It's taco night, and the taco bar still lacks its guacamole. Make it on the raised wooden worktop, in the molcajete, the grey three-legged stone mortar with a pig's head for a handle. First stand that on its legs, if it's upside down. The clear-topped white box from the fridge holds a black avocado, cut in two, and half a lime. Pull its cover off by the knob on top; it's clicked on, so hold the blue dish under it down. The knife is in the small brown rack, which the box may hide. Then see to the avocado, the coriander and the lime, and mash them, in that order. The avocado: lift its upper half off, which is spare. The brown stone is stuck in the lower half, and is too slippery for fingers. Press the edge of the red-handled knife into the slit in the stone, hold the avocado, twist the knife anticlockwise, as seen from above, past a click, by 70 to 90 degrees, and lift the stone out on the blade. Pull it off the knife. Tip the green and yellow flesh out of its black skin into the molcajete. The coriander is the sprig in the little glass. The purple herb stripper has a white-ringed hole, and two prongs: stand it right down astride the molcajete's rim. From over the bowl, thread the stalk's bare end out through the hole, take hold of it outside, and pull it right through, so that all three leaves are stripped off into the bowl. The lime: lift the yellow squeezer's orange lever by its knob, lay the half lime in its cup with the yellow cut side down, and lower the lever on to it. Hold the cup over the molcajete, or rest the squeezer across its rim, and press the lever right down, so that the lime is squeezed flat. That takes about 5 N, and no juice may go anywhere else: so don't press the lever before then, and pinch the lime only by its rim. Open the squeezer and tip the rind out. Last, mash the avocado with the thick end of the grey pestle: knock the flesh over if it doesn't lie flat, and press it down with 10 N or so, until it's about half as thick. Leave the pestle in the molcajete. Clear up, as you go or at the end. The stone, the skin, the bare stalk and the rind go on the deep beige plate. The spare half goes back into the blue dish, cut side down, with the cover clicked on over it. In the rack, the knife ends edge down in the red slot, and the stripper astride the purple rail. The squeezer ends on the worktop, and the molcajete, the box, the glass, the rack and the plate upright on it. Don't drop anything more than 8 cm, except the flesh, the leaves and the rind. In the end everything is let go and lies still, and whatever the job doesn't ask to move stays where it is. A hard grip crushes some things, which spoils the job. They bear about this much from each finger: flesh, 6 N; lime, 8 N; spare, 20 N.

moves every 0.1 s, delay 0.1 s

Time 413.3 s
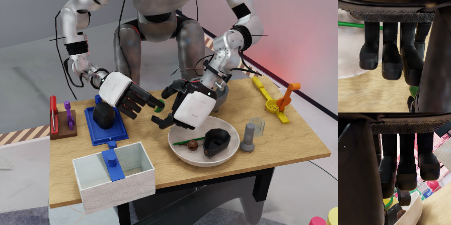C538 R493648451589546496525446420037e433605497 L496649454418516555538442572054e556607485

L498500500500500501478
L499500500500500501491
hold
hold
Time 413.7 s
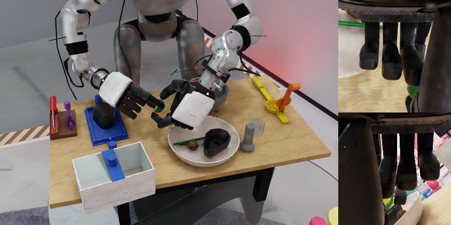C538 R493648451589546496525446420037e433605497 L495649453418515556538442572040e556608485

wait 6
L500500500500500500496
hold
hold
hold
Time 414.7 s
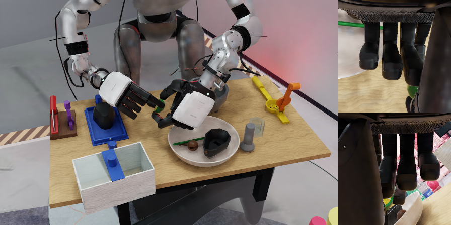C538 R493648451589546497525446420037e433605497 L495649453418515555538442572036e556608485

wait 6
L500500500500500500511
L500500500500500500511
hold
hold
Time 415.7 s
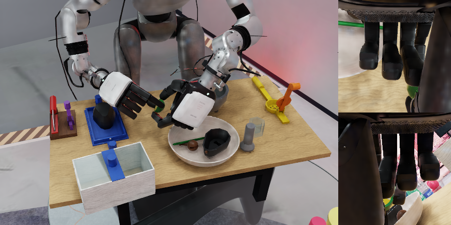C538 R493648451589546497525446420037e433605497 L495649453418515555538442572036e556608485

hold
hold
L500500500500500500492
L500500500500500500492
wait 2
